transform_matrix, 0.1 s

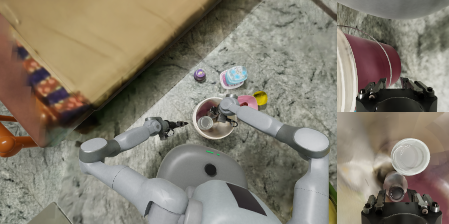R 441 48 139, 0 0 -100, -7 100 0, 46. L 309 209 134, 34 -62 -71, -34 62 -70, 30. Camera 213 280 1305, 11 5 -99, 33 -94 -1
right matrix: -0.997 -0.074 0.002 0.441 -0.074 0.997 0.001 0.048 -0.002 0.001 -1.000 0.139; gripper: 0.046
left matrix: -0.875 -0.341 0.342 0.309 -0.483 0.622 -0.616 0.209 -0.003 -0.705 -0.710 0.134; gripper: 0.030

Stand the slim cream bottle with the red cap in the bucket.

right matrix: -0.997 -0.072 -0.001 0.442 -0.072 0.997 0.001 0.048 0.001 0.001 -1.000 0.140; gripper: 0.048
left matrix: -0.875 -0.341 0.343 0.309 -0.484 0.622 -0.616 0.209 -0.004 -0.705 -0.709 0.134
